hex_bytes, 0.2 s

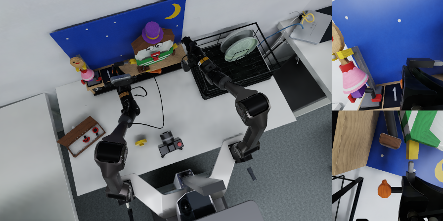R 89 844 585, -52 6 85, -28 -95 -10, 14. L -234 851 448, -37 -4 93, 88 29 36, 11. Camera 1080, 0 96 28, 100 0 0

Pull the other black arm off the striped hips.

7F98037E88097C97F2FFF800800800800800800FFF
